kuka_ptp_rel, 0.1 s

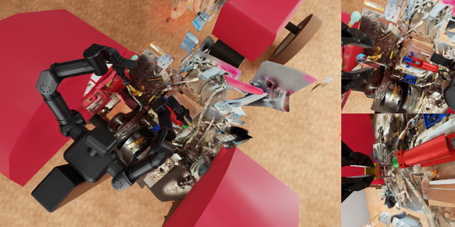R joints -123 -18 137 -92 -8 74 93, 510 -303 300, -4 -66 -75, 97 -19 12, 20. L joints 23 149 47 -89 72 53 -73, 467 173 488, 4 -25 -97, -96 -28 3, 52. Camera 324 -289 1586, 12 10 -99, 66 -76 0

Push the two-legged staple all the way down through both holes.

R: PTP_REL {A1 -0.32, A2 1.65, A3 0.80, A4 -0.05, A5 -0.49, A6 -0.84, A7 0.67}
R: GRIP(7.5)
L: GRIP(52.7)
